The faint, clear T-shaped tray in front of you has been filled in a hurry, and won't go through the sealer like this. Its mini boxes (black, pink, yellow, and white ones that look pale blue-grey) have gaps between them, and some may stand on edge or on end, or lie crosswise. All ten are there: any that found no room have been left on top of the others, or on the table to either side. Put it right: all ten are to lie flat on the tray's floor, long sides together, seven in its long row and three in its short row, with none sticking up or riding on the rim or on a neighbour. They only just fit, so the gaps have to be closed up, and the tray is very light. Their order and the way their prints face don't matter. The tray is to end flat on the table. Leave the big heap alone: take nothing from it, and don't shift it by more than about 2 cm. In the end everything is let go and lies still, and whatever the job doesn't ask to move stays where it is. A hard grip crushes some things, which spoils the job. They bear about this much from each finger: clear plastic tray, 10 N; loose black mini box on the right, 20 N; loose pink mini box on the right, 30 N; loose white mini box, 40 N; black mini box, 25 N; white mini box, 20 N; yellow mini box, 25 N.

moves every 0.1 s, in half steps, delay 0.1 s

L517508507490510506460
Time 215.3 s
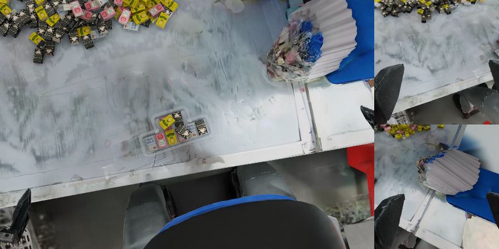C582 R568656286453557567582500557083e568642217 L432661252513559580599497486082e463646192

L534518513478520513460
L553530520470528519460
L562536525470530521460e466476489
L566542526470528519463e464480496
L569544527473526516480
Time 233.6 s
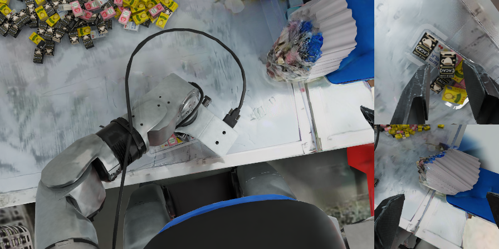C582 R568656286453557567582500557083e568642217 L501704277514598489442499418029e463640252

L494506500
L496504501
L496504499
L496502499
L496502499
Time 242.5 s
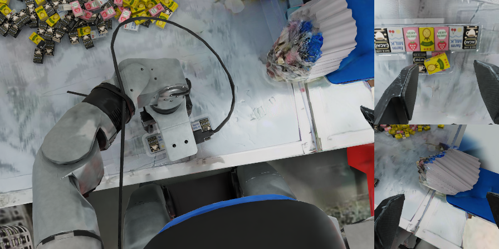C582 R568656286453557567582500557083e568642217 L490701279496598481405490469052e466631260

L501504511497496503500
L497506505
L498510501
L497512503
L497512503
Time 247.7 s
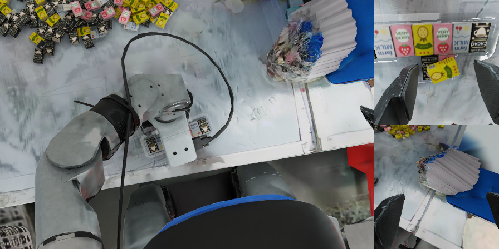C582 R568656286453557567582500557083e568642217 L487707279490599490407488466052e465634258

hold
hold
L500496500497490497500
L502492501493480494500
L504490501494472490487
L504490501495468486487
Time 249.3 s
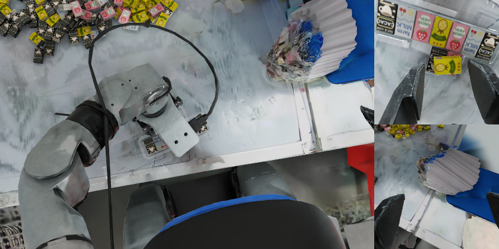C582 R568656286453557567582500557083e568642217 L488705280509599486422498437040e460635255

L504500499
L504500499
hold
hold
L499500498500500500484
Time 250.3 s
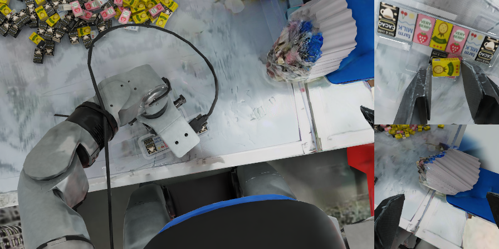C582 R568656286453557567582500557083e568642217 L488705280510598485423498436026e459635254

L502488501500484500500
L505486503500466500500
L509486506500456500500
L508486508500454500500
L508488508500454500500
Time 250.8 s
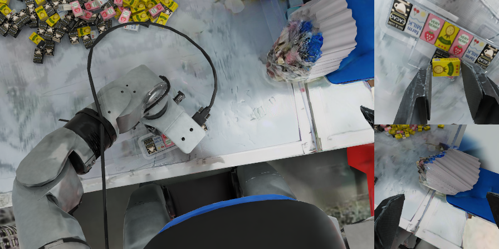C582 R568656286453557567582500557083e568642217 L489703280512598487437498423026e457636252

L506490508502452501500
L508490508502452501500
L508492508502454501500
L508494508502454501500
L508494508502454501500
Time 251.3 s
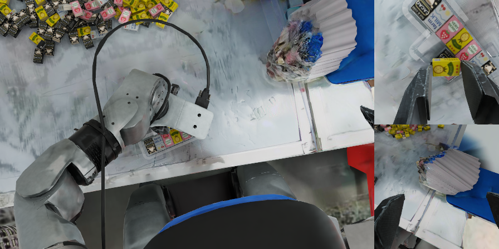C582 R568656286453557567582500557083e568642217 L490702281515599492469497405026e457639249

L510494509502454501500
L508496510502454501500
L508498510503454503500
L507500512503454503500
L505502512503454503500
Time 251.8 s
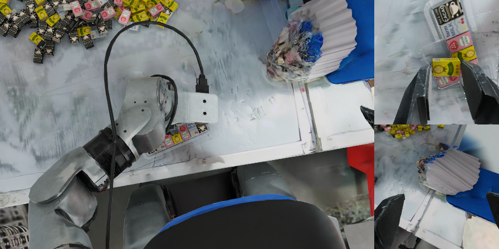C582 R568656286453557567582500557083e568642217 L493702281517598497504496400026e460642247

L501504513503454503500
L497502510503470503500
L495502511505474505500
L499504510505474505500
L500506508503470503500
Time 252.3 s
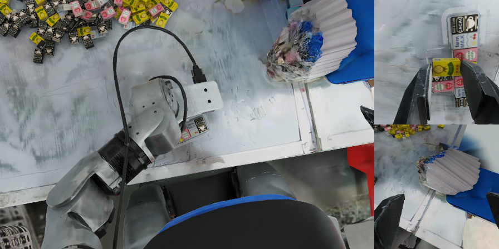C582 R568656286453557567582500557083e568642217 L495703282517599502531496405026e465645246

L496504507503482503500
L494502507503492503500
L497500505
L499498504
L499498504
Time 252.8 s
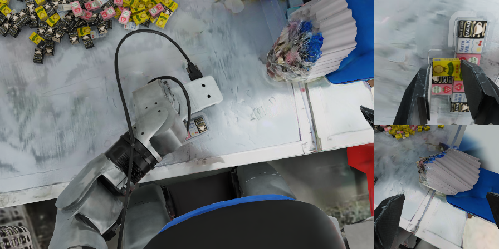C582 R568656286453557567582500557083e568642217 L495704283517599503542496409026e467646246

L501498504503504503500
L501498502
hold
hold
hold
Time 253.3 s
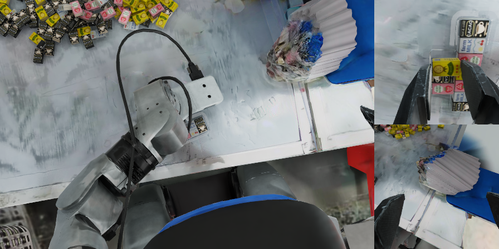C582 R568656286453557567582500557083e568642217 L495704283515599505541498409026e467646246

hold
L501500502502506501500
L503502505500510500500
L501500504500508500500
L498502501
hold
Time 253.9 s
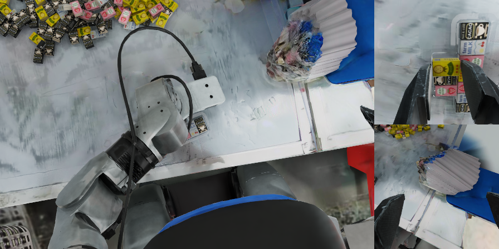C582 R568656286453557567582500557083e568642217 L495704284515599505537499407026e467646246

hold
hold
L498506499
L498510499
L498512499
L502508499
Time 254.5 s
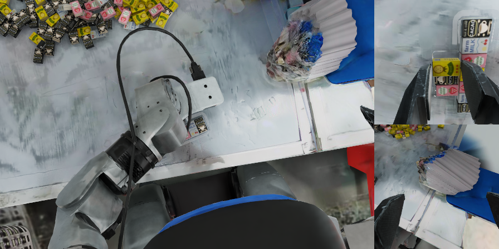C582 R568656286453557567582500557083e568642217 L494705284514599505536499407026e467646246

L501504496
L497502495
L497502495
L502502494
L501502496498500499506
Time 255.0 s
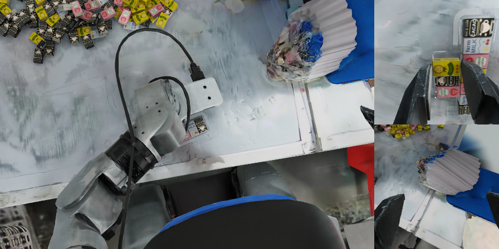C582 R568656286453557567582500557083e568642217 L494706284515599505536499407026e467646246

L499502496498498499506
L499502496
L499502496
hold
hold
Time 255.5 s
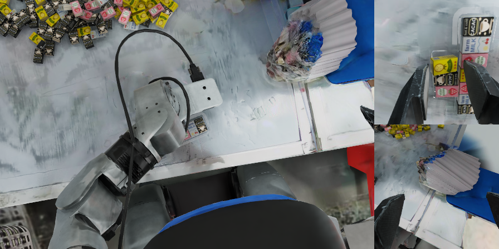C582 R568656286453557567582500557083e568642217 L494706284515599504536499407031e467646246

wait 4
L501498498
L503498497
L503498495
L503500495
L503500495
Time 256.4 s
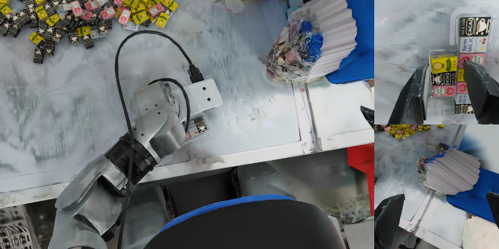C582 R568656286453557567582500557083e568642217 L494706283515599504537498407031e467646245

L502500494
hold
hold
hold
hold
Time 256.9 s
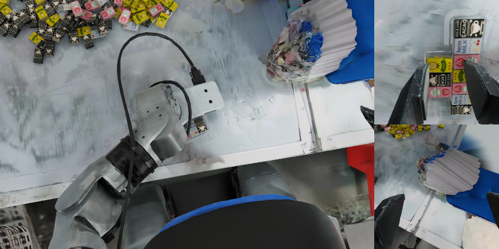C582 R568656286453557567582500557083e568642217 L495706282516599504537498407031e467646245

hold
hold
hold
hold
L500496500
L500492500
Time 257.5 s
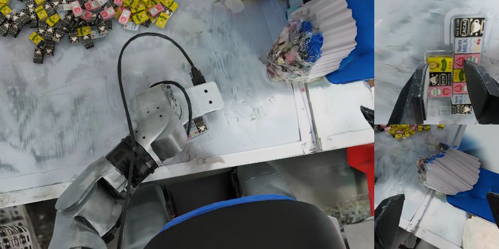C582 R568656286453557567582500557083e568642217 L495705282515599504537498407031e466646244

L481478493503502495540
L460468485505502491540
L446454477506502485536
L443446474507502483517
L447444473507504483507
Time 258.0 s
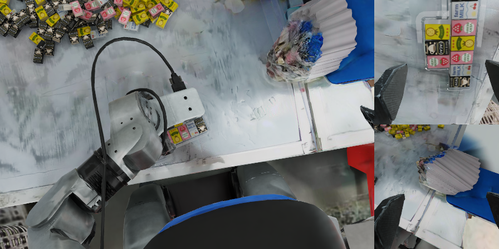C582 R568656286453557567582500557083e568642217 L486701278519598505537498407078e457645239

L453446475507504483500
L460452479507504483500
L454454479506502485500
L447454480506502485500
L444454479506502485500
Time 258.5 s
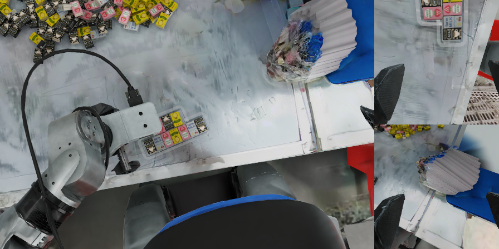C582 R568656286453557567582500557083e568642217 L472691271527596507535498406081e443640227

L445454481506502485500
L443454481508502486500
L441454482508500486500
L438454483508500486500
L434454484508500486500
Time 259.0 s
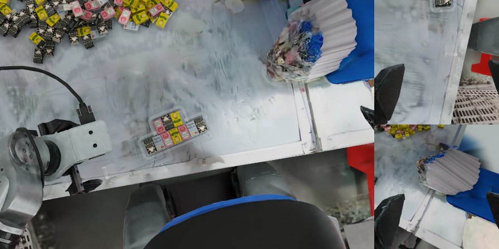C582 R568656286453557567582500557083e568642217 L459684264534594509533496406081e435631215

L440460486507500488500
L445462489509498488500
L448466492509498490500
L453470491507498489500
L460474495506498491500
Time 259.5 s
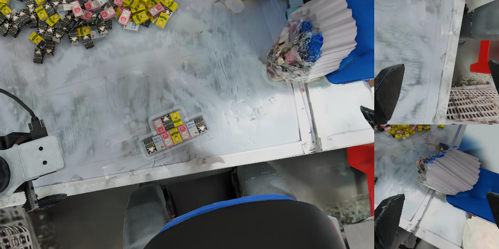C582 R568656286453557567582500557083e568642217 L447678258542590510532496405081e433624208

L473482499505496495500
L477484500505496495500
L478484498505496495500e492476498
L474484497503496495500e492472500
L480486499503496495500
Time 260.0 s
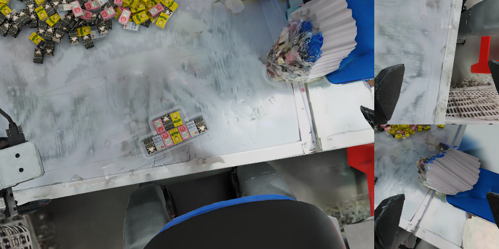C582 R568656286453557567582500557083e568642217 L442675257544589512531497405081e432622207

L484490500504496493500
L483488502505496495500
L481488501503496497500
L481486501503496497500
L482488504503494497500e495480503
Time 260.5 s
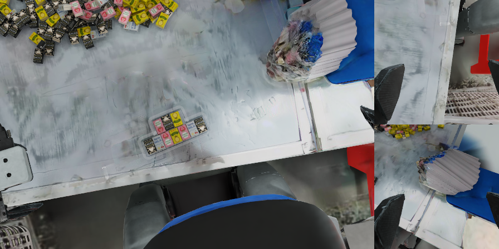C582 R568656286453557567582500557083e568642217 L440675255547588512530496405081e431620207

L488488505505494497500e495480503
L492490506505494497500
L494492507505496497500
L492490506
L492492506
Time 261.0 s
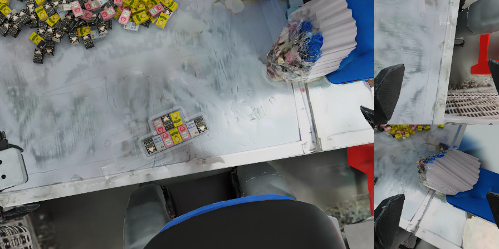C582 R568656286453557567582500557083e568642217 L439674255548587513531497405081e431618207

L494492507
L495494505
L497496503
hold
hold
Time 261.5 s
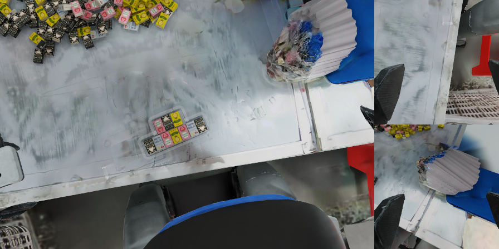C582 R568656286453557567582500557083e568642217 L438673256548587514532498405081e431618207

hold
hold
hold
hold
hold
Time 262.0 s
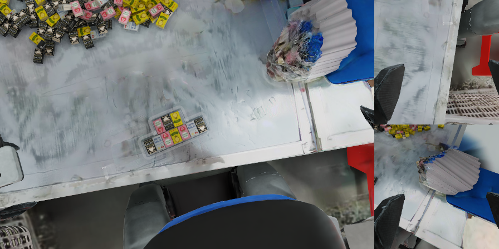C582 R568656286453557567582500557083e568642217 L438673256548587514532498405081e431618207

hold
hold
hold
hold
hold
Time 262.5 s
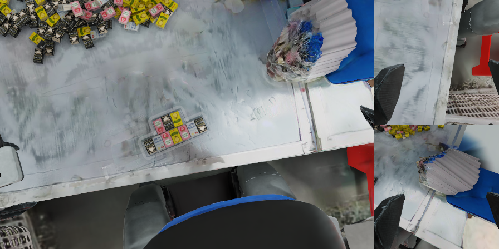C582 R568656286453557567582500557083e568642217 L438673256548587514532498405081e431618207

hold
hold
hold
hold
hold
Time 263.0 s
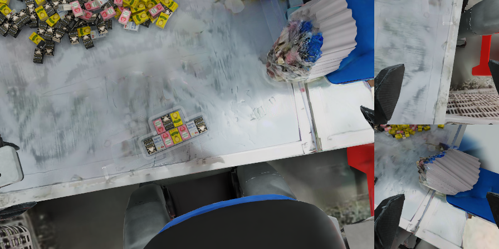C582 R568656286453557567582500557083e568642217 L438673256548587514532498405081e431618207

done
